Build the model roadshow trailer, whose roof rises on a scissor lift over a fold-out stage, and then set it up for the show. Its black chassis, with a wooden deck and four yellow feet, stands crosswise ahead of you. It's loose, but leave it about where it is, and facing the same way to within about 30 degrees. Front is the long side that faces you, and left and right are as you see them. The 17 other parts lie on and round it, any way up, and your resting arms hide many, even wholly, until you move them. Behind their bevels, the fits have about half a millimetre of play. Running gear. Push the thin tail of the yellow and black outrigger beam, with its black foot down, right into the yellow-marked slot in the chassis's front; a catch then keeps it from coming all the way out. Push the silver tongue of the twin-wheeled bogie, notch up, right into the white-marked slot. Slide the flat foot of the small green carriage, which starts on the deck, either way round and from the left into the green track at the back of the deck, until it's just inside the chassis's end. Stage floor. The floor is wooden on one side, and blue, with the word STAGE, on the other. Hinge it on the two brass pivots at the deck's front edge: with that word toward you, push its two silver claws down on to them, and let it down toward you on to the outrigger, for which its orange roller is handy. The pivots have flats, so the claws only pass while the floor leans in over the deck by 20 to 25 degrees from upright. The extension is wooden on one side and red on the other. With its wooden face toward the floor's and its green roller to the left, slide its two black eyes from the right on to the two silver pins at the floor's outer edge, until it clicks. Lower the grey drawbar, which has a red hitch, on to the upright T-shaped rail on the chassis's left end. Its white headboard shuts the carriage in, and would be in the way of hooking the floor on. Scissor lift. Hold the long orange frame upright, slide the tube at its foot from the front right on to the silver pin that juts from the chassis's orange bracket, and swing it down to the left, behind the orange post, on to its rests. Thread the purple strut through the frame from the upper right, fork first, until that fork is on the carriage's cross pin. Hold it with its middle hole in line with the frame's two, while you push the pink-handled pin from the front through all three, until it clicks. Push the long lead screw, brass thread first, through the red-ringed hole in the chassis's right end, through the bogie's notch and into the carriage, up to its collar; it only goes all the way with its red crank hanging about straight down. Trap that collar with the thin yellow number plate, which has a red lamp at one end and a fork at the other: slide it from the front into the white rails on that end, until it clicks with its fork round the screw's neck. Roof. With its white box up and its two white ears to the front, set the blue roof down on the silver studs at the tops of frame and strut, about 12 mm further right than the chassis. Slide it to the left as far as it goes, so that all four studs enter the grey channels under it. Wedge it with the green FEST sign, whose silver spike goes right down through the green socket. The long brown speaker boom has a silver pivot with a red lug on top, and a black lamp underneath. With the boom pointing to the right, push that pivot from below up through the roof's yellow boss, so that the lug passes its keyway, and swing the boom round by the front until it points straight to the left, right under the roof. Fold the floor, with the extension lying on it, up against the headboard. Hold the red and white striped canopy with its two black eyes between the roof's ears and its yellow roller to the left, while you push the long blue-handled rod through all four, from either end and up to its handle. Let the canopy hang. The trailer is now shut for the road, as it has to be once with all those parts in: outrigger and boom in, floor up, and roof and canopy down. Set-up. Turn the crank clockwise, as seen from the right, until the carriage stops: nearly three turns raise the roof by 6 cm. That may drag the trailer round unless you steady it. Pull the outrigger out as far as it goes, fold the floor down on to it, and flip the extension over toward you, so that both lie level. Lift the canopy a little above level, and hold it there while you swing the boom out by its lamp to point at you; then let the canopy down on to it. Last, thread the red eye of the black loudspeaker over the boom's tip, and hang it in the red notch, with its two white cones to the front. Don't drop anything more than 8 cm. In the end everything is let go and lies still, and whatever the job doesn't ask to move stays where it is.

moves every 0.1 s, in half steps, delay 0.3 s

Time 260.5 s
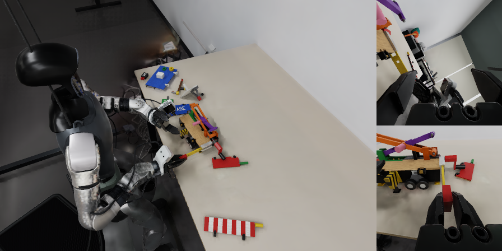C550 R501687366585524547548502412012e437668306 L489666386564471429455411496082e417669420

R527502514
R521502511
R519500511
R512502507
R512502507
